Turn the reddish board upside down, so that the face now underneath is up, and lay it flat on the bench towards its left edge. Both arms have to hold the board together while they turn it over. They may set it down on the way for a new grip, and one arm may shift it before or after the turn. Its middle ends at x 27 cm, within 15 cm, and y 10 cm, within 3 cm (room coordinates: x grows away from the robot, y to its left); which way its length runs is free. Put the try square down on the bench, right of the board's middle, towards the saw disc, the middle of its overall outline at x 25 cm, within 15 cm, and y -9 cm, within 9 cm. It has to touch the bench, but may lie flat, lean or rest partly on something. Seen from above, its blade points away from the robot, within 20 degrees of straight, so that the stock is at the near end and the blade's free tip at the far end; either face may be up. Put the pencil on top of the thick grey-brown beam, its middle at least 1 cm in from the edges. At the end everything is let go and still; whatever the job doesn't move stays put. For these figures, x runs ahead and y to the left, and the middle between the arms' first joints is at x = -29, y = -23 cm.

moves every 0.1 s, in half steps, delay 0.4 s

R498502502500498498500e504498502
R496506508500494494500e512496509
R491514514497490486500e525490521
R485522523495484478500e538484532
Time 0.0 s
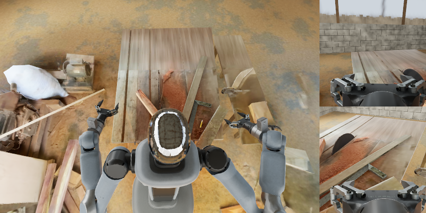C561 R616747372463558572590502544103e620718231 L425741397521522595598499479104e421758241

R479526531495476472500e548480546
R474528537496472466500e555474557
R472532541496468460500e559470567
R466534548498462456500e562466581
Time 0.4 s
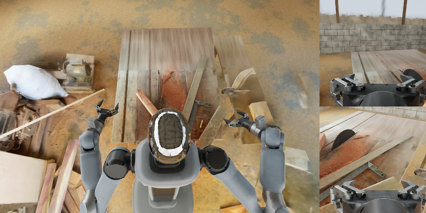C561 R615749375464563569586494550103e625716236 L425741397521522595598499479104e421758241

R458534552500456452500e563462593
R453534556501452448500e559458605
R445528561503446446500e554456620
R437526563505444446500e546454630
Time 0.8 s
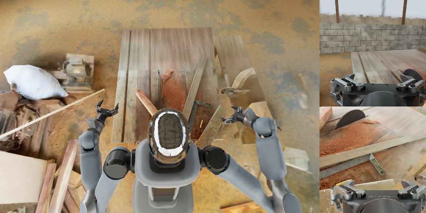C561 R610755384469574560567473569103e636710249 L425741397521522595598499479104e421758241

R429524566507440446500e535452636
R415520566511436443500e523454645
R405518565513434443500e507454650
R389516557515432445500e493458651
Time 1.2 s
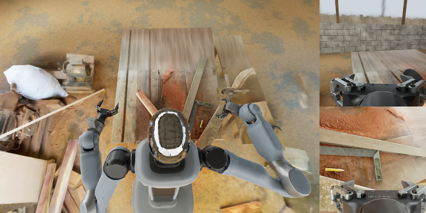C561 R600761397481583553523451584103e646701273 L425741397521522595598499479104e421758241

R374512554518430449500e479460649
R364508545520428451500e465458646
R356504537522428453500e451464643
R347506523524428457500e440468635
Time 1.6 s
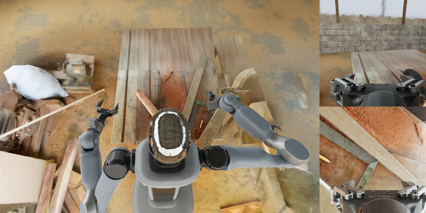C561 R582764412491583555461446575103e648692303 L425741397521522595598499479104e421758241

R342508508524430461500e430474626
R341510492524432465500e423478614
R343510478523436469500e419482604
R350512465521440473500e416486592
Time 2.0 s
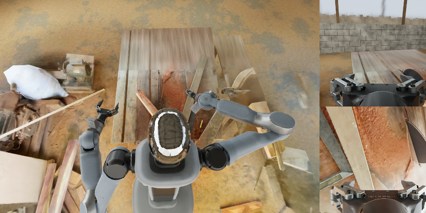C561 R553764421488576564415459533103e640685332 L425741397521522595598499479104e421758241

R360510459521444475500e418490580
R374510452521448479500e421492566
R389510449517454483500e429494554
R407512450513462487500e438496543
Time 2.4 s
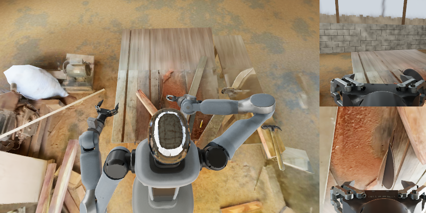C561 R521765418474568569404479483103e624681353 L425741397521522595598499479104e421758241

R426508458512470491500e450498532
R448508466508478494500e463500522
R471506477504486496500e479500511
R490504490502494498500e492500504
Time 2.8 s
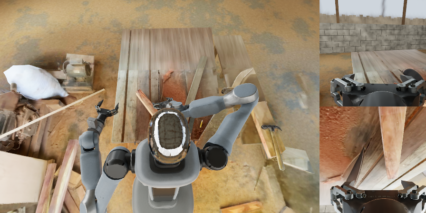C561 R497766409459562567413496451103e610679365 L425741397521522595598499479104e421758241

R498502496
hold
hold
hold
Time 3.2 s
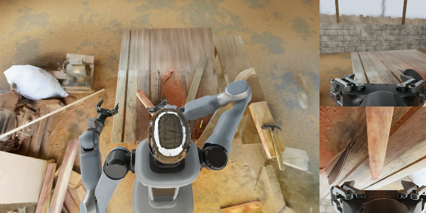C561 R491767405454561565419500442103e604679369 L425741397521522595598499479104e421758241

R496532506e488520511
R491600520498502500500e467564526
R489658521e452602534
R496642510e459592524
R500570502e480544509
R500514504
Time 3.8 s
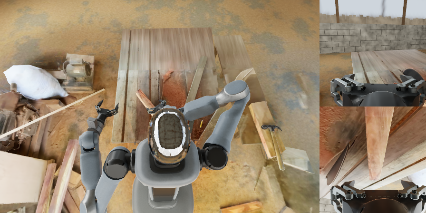C561 R489774406453560565419500442103e602684370 L425741397521522595598499479104e421758241

R498498504
hold
hold
hold
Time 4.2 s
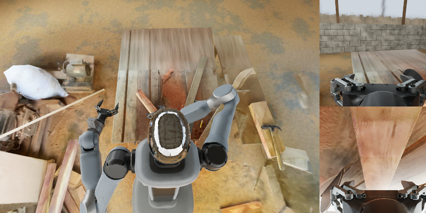C561 R488792407455562564418500442103e596695374 L425741397521522595598499479104e421758241

hold
R498498502502498500460
R500498500502498500460
R502500500500500500460
R502502500500500500460
R502500500500500500460
R500500500500500500460
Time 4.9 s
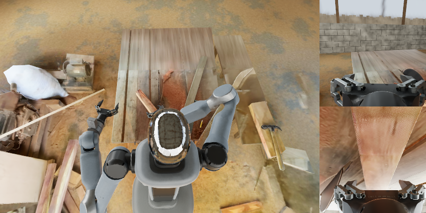C561 R488792407454561564419500442074e596695374 L425741397521522595598499479104e421758241

R500500498500500500460
R500500498500500500460
R500500498500500500460
hold
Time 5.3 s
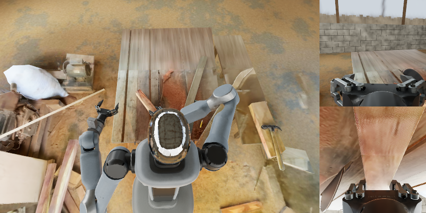C561 R488792408454561565418500442048e596695374 L425741397521522595598499479104e421758241

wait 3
R497490514502502498490e496496502
R493462554506510496490e488486505
R485416607512518495490e476470509
R475358651518526495490e468454510
R466308660518530497490e460442510
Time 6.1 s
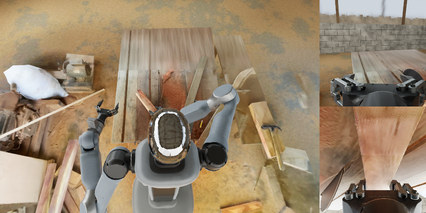C561 R488792407455562565418501442048e595694374 L425741397521522595598499479104e421758241

R457274646514532501490e454436508
R454252616510530506490e450430504
R450244579504524510490e450428500
R448252543501516512490e454430496
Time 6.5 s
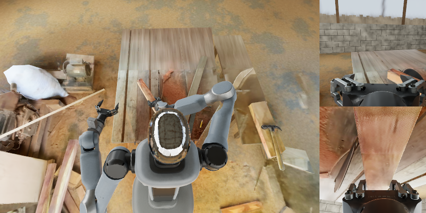C561 R486771430471561574410509457048e590687376 L425741397521522595598499479104e421758241

R451276514497508512490e456438494
R458310494494502510490e462446492
R467352488496500508490e472458491
R482404491498500506490e482474495
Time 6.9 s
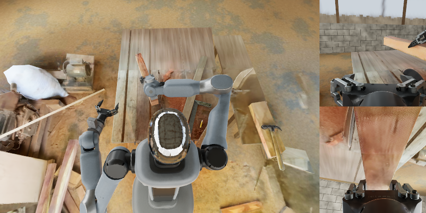C561 R476726445482560578404507472047e580675377 L425741397521522595598499479104e421758241

R494454498e494488496
R500482504
R500488504
R500486504
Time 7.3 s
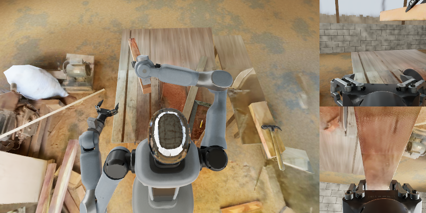C561 R469698442479562575404501472047e574667376 L425741397521522595598499479104e421758241

R502486506
R502486506
R500490504
R500492502
R500494500
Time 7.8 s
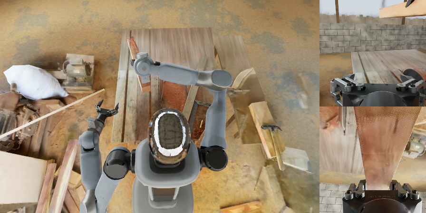C561 R469697442479563575404501472047e574666375 L425741397521522595598499479104e421758241

hold
hold
hold
hold
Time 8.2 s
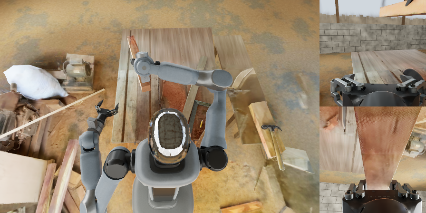C561 R469696442479562576404501472047e573666375 L425741397521522595598499479104e421758241

L513488521504490504481
L528478545506480506481
L549464554510480506486e481524553
L549460554512480505500e467518562
L548468550510482508500
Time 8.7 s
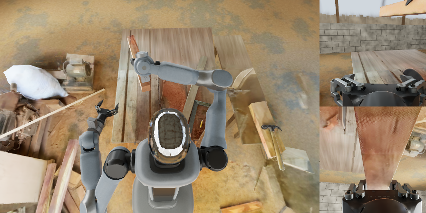C561 R469696442479562576404501472048e573666375 L424742399517522596599500483100e420759244

L547466552510482508500
L545464554510480506500e491536609
L547464556510480506500e494532618
L532482535504490504500
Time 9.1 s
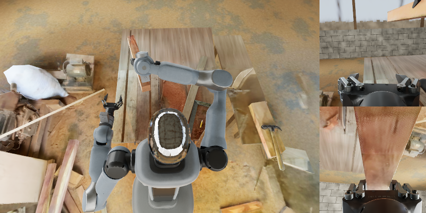C561 R469696442479562576404501472048e573666375 L431736410499516599600506500086e419765256

L530482537506488502500
L528476549508480506500e507514606
L543476554508482506500e502506620
L543474552514484507500
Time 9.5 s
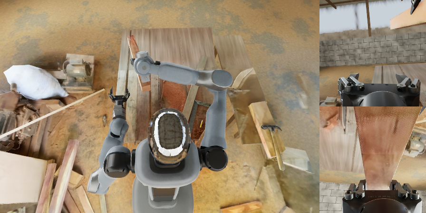C561 R469696442479562576404501472048e573666375 L439730419486510599599509513086e419772276

L548472550522486507500
L534490532512494503500
L531494521516500503500e483490523
L535480516530502505500e473486515
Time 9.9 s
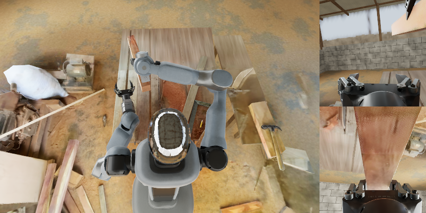C561 R469696442479562576404501472048e573666375 L445724428471501596595512528086e421774293

L543488520534504506500
L543490520536504506500
L545490520536506506500
L543490520534504506500
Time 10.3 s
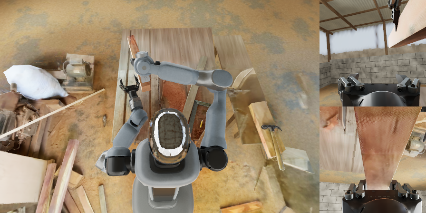C561 R469696442479562576404501472048e573666375 L452719433470483594594508532086e423775301

L541490520532504506500
L541488520534504506500
L535484518530502505500
L533482520526502505500
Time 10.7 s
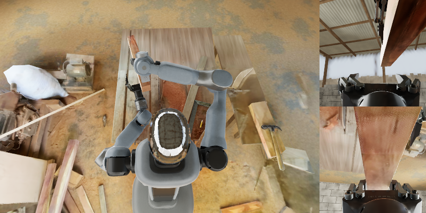C561 R469696442479562576404501472048e573666375 L461714435474457586595503530086e423774306

L521466513518502503500
L510458510508500502500
L504446502
L502442500
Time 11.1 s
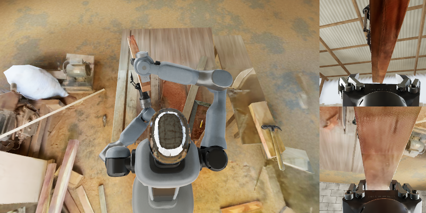C561 R469696442479562576404501472048e573666375 L469709438478437574596499528086e427774313

L500456498
L500470498
L500486500500502500460
L500492498500502500460
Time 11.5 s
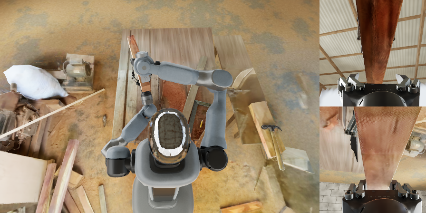C561 R469696442479562576404501472048e573666375 L470701439478434572596499528086e429773318

L500496498500500500460
L500498500500500500460
R496502498 L502500500500500500460
R496502498 L502500500500500500460
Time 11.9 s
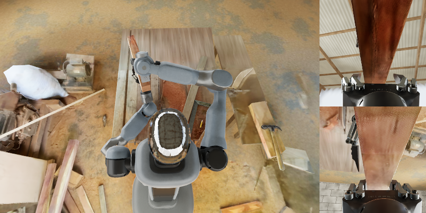C561 R469696442479562576404501472048e574666375 L471697439479434572596499527056e429772319

R496502498 L502500500500500500460
hold
hold
hold
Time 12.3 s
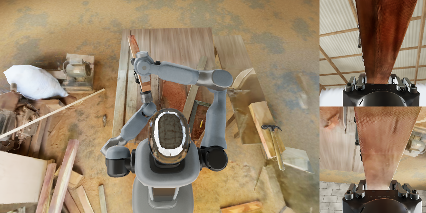C561 R470695442479562576404501473048e574666375 L470697439479434572596499528048e428772319

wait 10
R500504498498500510490 L502500500498500510490
R500506498495498520490 L502502498495500520490
R500508496491498530490e554506491 L502504496492500532490
R500508494488498537490e562510489 L502504496490500537490
R500508494488496539490 L502502494488498539490
R500508494488496539490 L502504494488498539490
R498510492488496539490 L502504492488500539490
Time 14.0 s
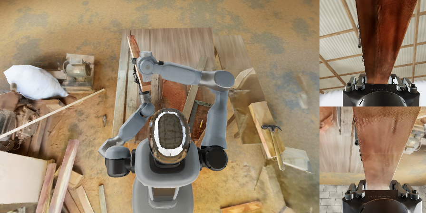C561 R470696443471561574405487473048e580669375 L470698439486435574595512528048e422769317

R498508492488496539490 L502502492490500541490
R500508492488496539490 L504502492490500539490e443460475
R500508492488498539490 L504502494488500539490e447458477
R498510490488498539490 L502502492488500539490
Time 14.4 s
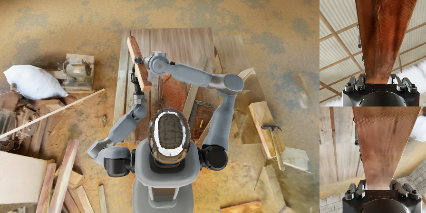C561 R470697443453556568413459474048e592676374 L470699439503440580587541527048e408763313

R496508490488496539490 L502500492488500539490
R498506490486496539490 L504500492488500539490
R498506490486496539490 L504498492488500539490
R498506490488496539490 L504498492488498539490
